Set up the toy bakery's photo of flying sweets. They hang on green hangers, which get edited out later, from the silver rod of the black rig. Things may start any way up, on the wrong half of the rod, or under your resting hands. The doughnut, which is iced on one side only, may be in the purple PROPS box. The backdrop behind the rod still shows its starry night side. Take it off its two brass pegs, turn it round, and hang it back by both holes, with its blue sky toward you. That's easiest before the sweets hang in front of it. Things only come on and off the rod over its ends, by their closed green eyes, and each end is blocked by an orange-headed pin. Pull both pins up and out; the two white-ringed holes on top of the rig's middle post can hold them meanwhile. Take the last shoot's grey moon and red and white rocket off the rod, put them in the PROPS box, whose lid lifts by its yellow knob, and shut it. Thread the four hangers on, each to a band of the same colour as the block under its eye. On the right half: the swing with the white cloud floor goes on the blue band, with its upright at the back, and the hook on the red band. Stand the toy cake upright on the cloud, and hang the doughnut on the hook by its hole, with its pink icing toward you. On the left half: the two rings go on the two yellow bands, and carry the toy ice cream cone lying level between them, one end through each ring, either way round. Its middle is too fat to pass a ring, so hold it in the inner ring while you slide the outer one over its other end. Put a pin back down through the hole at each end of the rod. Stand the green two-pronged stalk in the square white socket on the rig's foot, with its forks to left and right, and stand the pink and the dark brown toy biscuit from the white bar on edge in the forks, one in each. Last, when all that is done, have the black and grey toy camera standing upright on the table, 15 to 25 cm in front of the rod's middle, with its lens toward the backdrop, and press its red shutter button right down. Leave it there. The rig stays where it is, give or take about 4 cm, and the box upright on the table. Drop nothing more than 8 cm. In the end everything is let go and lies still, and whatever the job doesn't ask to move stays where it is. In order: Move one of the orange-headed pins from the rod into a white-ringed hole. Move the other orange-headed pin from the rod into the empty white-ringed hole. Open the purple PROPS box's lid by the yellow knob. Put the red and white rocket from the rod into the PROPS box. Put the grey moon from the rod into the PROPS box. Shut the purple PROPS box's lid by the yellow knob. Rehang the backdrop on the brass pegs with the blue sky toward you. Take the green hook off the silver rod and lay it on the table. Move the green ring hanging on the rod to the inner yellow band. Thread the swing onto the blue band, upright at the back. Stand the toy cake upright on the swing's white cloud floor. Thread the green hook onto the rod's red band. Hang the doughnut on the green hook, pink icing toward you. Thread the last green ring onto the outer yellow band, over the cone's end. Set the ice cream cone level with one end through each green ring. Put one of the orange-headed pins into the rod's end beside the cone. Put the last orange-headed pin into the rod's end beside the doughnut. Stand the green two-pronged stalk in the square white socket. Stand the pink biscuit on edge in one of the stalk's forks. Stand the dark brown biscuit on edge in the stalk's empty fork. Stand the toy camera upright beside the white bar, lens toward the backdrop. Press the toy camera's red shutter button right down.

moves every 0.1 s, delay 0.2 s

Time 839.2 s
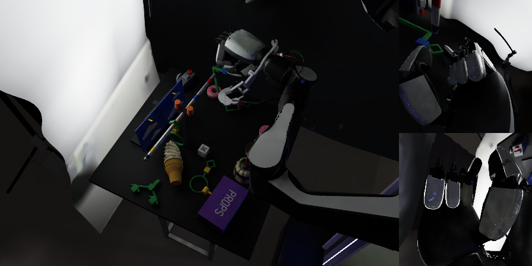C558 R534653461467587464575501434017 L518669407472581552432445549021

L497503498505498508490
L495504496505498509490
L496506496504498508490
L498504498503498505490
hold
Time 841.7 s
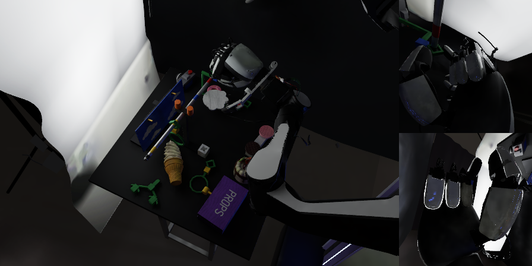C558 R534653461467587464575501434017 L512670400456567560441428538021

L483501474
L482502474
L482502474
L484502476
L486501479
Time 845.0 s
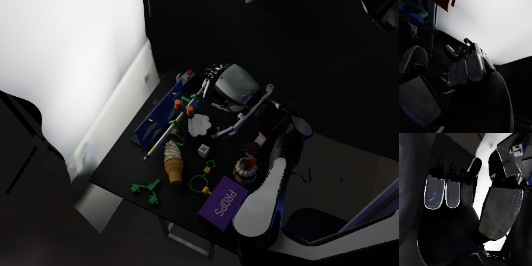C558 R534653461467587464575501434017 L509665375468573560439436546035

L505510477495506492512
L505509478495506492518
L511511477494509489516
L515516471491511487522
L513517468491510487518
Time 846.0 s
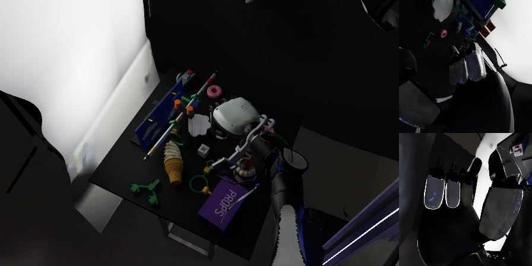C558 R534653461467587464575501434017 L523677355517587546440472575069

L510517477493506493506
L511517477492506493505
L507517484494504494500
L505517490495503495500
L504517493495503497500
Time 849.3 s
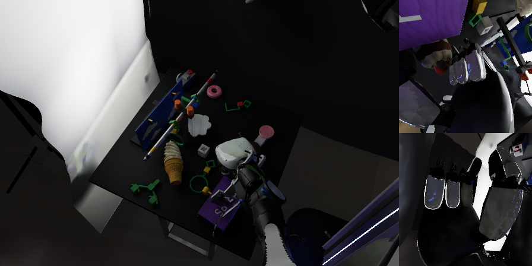C558 R534653461467587464575501434017 L531704341544586524451501587067

L500500501501500500460
L501500501501500500460
L500500500
hold
hold
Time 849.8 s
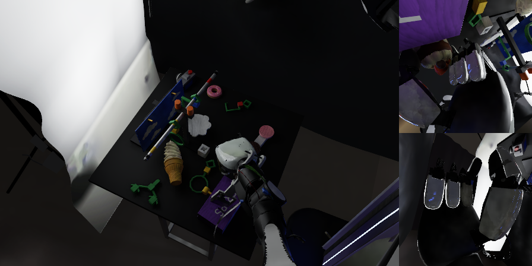C558 R534653461467587464575501434017 L531704341544586524451500587059

hold
L500486500
L500474500
L500462504504494500490
L501458507507488500490
L500471520507484501490
L500485532506484501490
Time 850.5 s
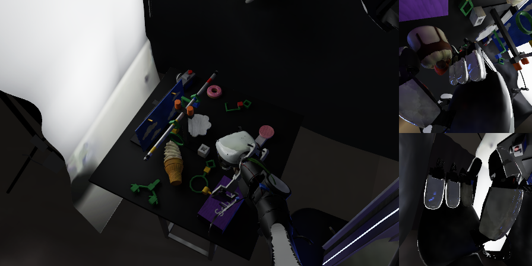C558 R534653461467587464575501434018 L531695342542587528447498585059

L504494534505488499490
L506497538504489499490
L502499540502487499490
L501498540502488499490
L501502541501489499490
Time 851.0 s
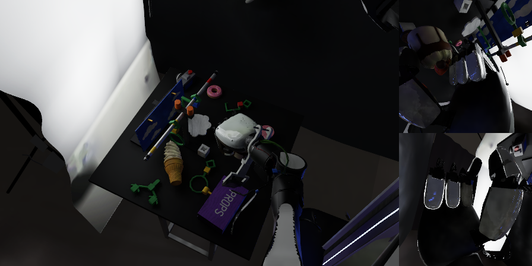C558 R534653461467587464575501434018 L529690354530586542428492568059

L498507541500488499490
L497508540500488499490
L494509539500488498490
L491509537500488497490
L489508533499488497490
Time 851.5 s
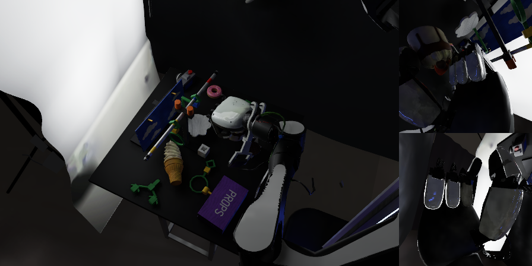C558 R534653461467587464575501434018 L526692368522586547415493552059

L494504522500493499490
L496505517499493498490
L495508514497491497490
L495505511498493498490
L499505508
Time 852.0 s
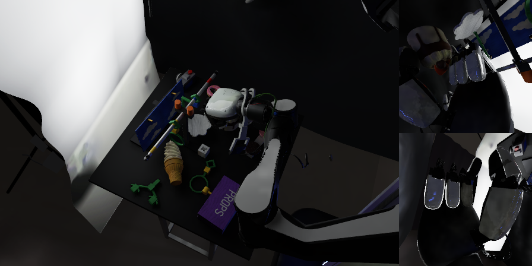C558 R534653461467587464575501434018 L521697380517586547406499535059

L501508504
L501510502
L501508500
L501506500
L501507501
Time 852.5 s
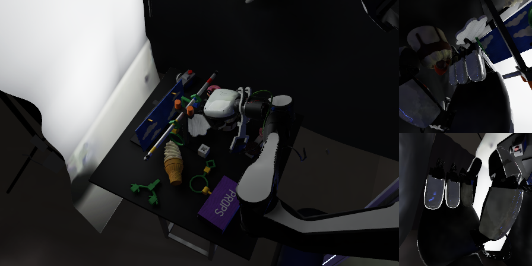C558 R534653461467587464575501434018 L520701382516587547405501531059

L500508501
L500509501
L500505501
L501502501
hold
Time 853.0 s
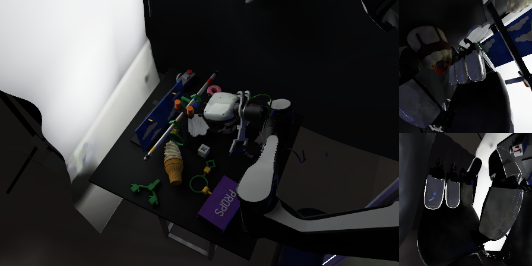C558 R534653461467587464575501434018 L520704382516587547405501531059

hold
hold
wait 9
L499486499500501500525
L498473499500500500525
L497467499501500504521
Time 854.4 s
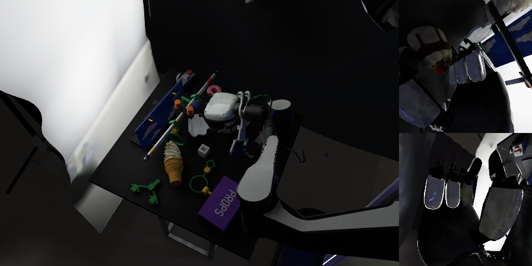C558 R534653461467587464575501434018 L521704382516587547405501531059

L497469498500501509512
L504481496498502513508
L509488497497503516506
L512490501495504517505
L514492504492504516500
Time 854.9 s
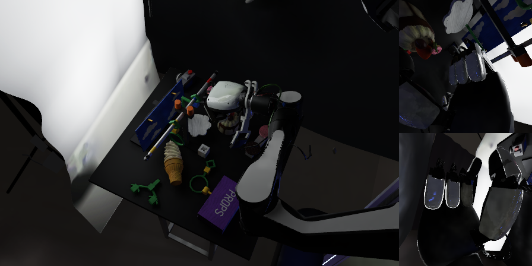C558 R534653461467587464575501434018 L519691381503589545406487533074

L513494512488503512500
L513496517486503509500
L511501520484502506500
L511505520484502505500
L509510515483501506500
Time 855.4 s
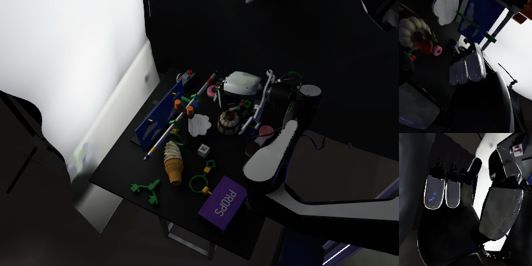C558 R534653461467587464575501434018 L523689384484595526414473543075

L508513510483500508500
L508514506483500508500
L509514504483500506500
L507509503490500503500
L506506504489500503500
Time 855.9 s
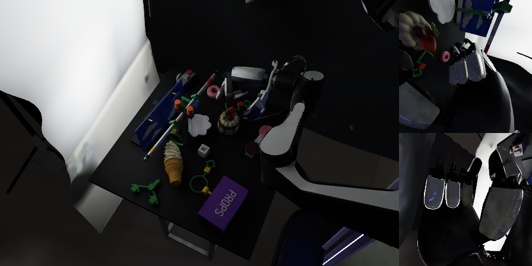C558 R534653461467587464575501434018 L525693388471596497418477552076

L505506503484500505500
L505506504483500505500
L507505505483501505500
L505503504483501507500
L504502503483501508500
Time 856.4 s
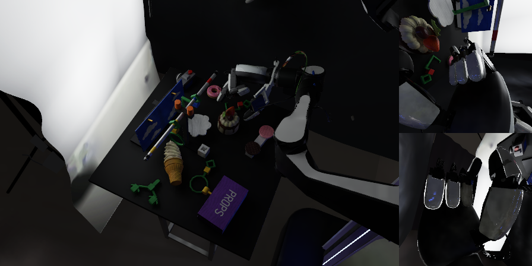C558 R534653461467587464575501434018 L526695388462588473420483557076

L504503503483501508500
L504503503483501507500
L503503502482501506500
L502503502482501506500
L501502500482501506500
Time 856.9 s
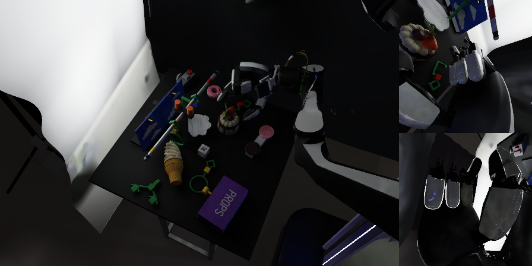C558 R534653461467587464575501434018 L525695389450570449423491563076

L501502498483501507500
L502502498490501504500
L503503499497500501500
hold
hold
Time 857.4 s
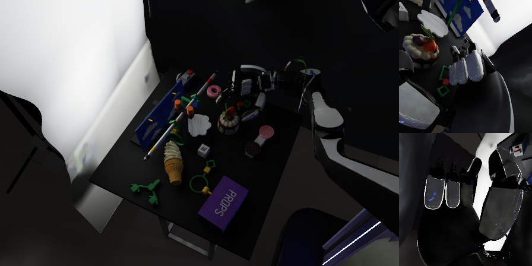C558 R534653461467587464575501434018 L525696389443550435425500566076

hold
hold
L499504494
L498509489499499500500
L497508490
L495509490
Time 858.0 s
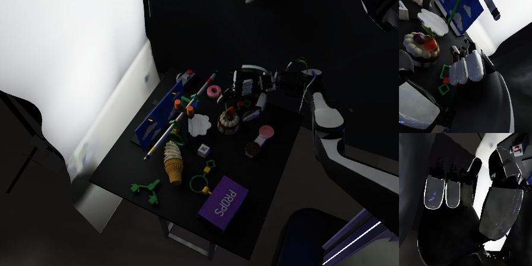C558 R534653461467587464575501434018 L526696388443550435425500566076

L495508492
L495508492
L496506494
L496505495
L496505495
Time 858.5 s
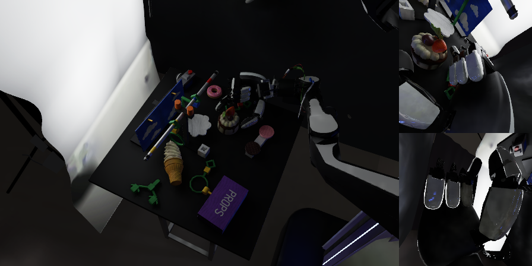C558 R534653461467587464575501434018 L524700385443550434424501565076

L495506495
L495506494
L495505495
L497503497500500500460
L498502498500500500460
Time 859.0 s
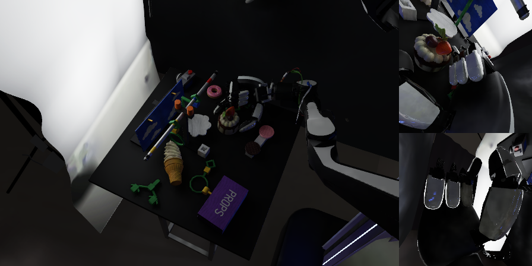C558 R534653461467587464575501434018 L523702383444549434424501565076

L498501499500500500460
L499500499499500500460
L499500499499500500460
L499501499500500500460
hold
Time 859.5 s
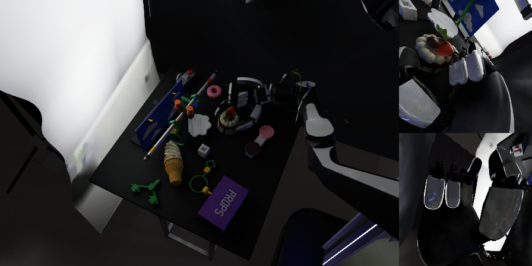C558 R534653461467587464575501434018 L522703383444550434424501565059

hold
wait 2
L499488499
L499476499
L499470503502504501490
L498470507503510502490
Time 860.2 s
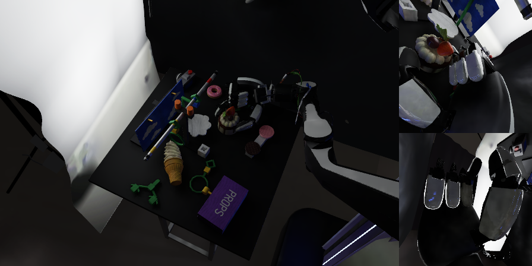C558 R534653461467587464575501434018 L523702382444549434425502566059

L498479503503516501490
L496486498503518499490
L491488496502519500490
L487490496502519500490
L485493499503519501490
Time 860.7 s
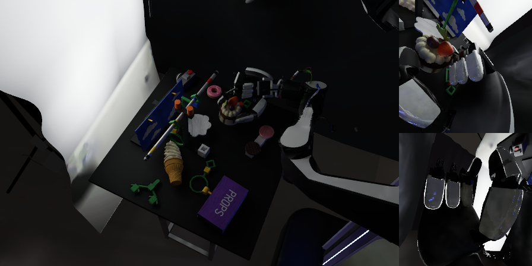C558 R534653461467587464575501434018 L523691384430551450441499580059

L485496501502518501490
L489498500501512501490
L490498500501512500490
L492497502502515500490
L493497500501512501490
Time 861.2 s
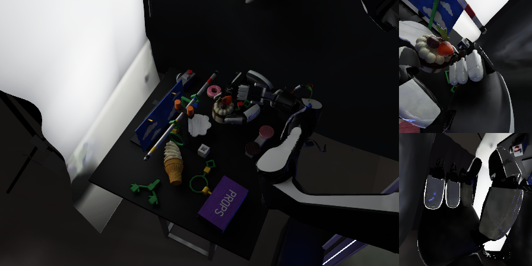C558 R534653461467587464575501434018 L518690384419552471464496593059

L493498497499512501490
L495499497498516500490
L498501496497517501490
L498503492495515502490
L498504493495511501490
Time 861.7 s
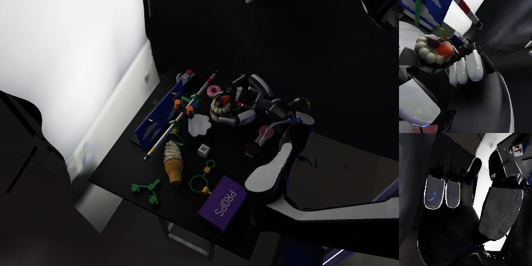C558 R534653461467587464575501434018 L516690385415552494490496599059

L498500496498506501490
L499497499
L500497501
L501498502
L501498502
